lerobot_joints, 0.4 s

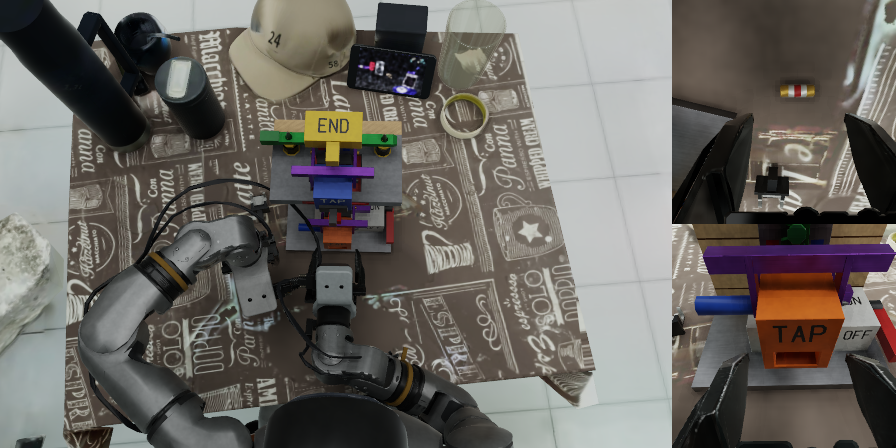R joints -20 -2 56 -21 37 30 -79, 278 17 74, 92 -3 -39, -3 -100 0, 57. L joints -78 64 -78 0 8 -33 -79, 266 146 57, -1 0 -100, -27 96 0, 51. Camera 103 1 873, 27 2 -96, 1 -100 -2
{"right_j1.pos": -20.3, "right_j2.pos": -1.8, "right_j3.pos": 55.8, "right_j4.pos": -20.8, "right_j5.pos": 37.3, "right_j6.pos": 30.4, "right_j7.pos": -78.8, "right_grip.pos": 70, "left_j1.pos": -77.7, "left_j2.pos": 64.1, "left_j3.pos": -77.5, "left_j4.pos": 0.4, "left_j5.pos": 8.2, "left_j6.pos": -32.6, "left_j7.pos": -78.8, "left_grip.pos": 62}

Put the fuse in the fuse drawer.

{"right_j1.pos": -20.3, "right_j2.pos": -1.8, "right_j3.pos": 55.8, "right_j4.pos": -20.8, "right_j5.pos": 37.3, "right_j6.pos": 30.4, "right_j7.pos": -78.8, "right_grip.pos": 69, "left_j1.pos": -75.7, "left_j2.pos": 62.8, "left_j3.pos": -78.1, "left_j4.pos": 2.2, "left_j5.pos": 11.4, "left_j6.pos": -32.8, "left_j7.pos": -76.0, "left_grip.pos": 50}
